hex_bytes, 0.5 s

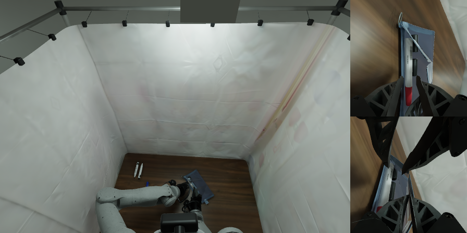R 111 1189 447, 6 24 97, 37 -91 20, 6. L 61 1189 454, 52 73 44, 64 -67 37, 24. Camera 1250, -1 72 69, 100 2 0

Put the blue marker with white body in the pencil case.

800800800800800800FFF85279A7968797EF86D821
